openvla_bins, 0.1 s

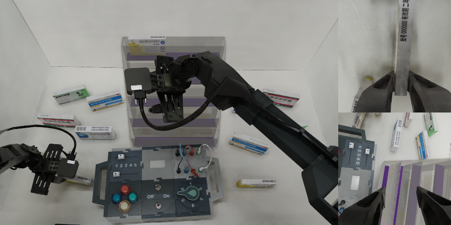R -44 -30 629, -51 28 81, -15 -96 23, 42. L -344 207 817, 21 48 85, -17 88 -45, 12. Camera 862, 0 -50 -87

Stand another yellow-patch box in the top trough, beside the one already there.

128 128 128 128 128 128 164 128 124 121 128 128 128 26
